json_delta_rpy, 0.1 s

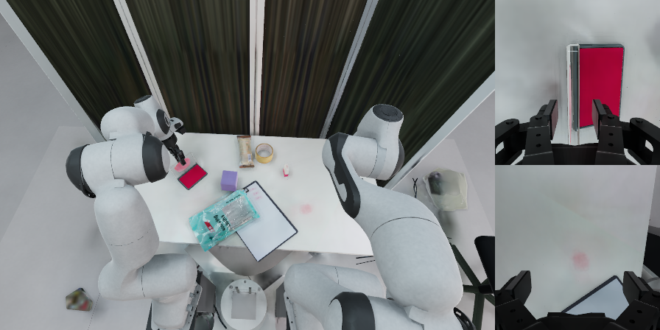R 360 -341 305, 0 -2 -100, -100 -2 0, 85. L 525 319 78, -24 -27 -93, -61 -70 36, 34. Camera -81 -30 1120, 50 3 -87, 6 -100 -1

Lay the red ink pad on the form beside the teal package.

{}
